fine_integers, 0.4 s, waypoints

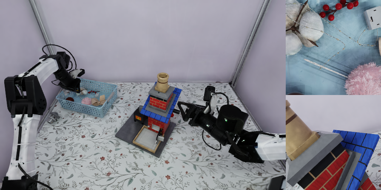R 288 -139 232, 84 53 -6, 43 -74 -52, 61. L 551 401 96, 31 -15 -94, -37 -93 2, 19. Camera -184 17 678, 77 1 -64, 1 -100 -1
28845,-13872,23192,-18807,-177,-14978,6124,55057,40091,9555,29575,-5585,5229,1858

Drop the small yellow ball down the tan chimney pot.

28848,-13858,23187,-18802,-200,-14995,6168,55106,40597,11320,29579,-5659,5806,1236
